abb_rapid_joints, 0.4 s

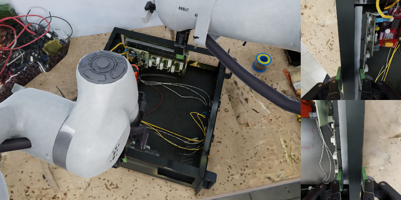R joints 5 48 12 -72 -10 117 -46, 725 -166 104, -3 0 -100, 90 -44 -3, 37. L joints -20 9 -12 -133 2 141 -98, 437 52 115, -1 1 -100, 90 -43 -2, 34. Camera 204 30 771, 48 -9 -87, -19 -98 0
T_ROB_R: MoveAbsJ [4.7,47.9,12.0,-71.7,-10.1,116.7,-45.9], vmax, fine, tool0;
T_ROB_R: g_MoveTo 36.9;
T_ROB_L: MoveAbsJ [-20.4,9.3,-12.2,-132.6,2.1,141.1,-97.6], vmax, fine, tool0;
T_ROB_L: g_MoveTo 34.4;

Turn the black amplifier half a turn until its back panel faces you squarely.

T_ROB_R: MoveAbsJ [5.7,46.8,12.6,-69.9,-10.1,115.4,-46.1], vmax, fine, tool0;
T_ROB_R: g_MoveTo 0.1;
T_ROB_L: MoveAbsJ [-21.4,5.8,-13.1,-133.2,1.1,140.1,-100.3], vmax, fine, tool0;
T_ROB_L: g_MoveTo 0.3;
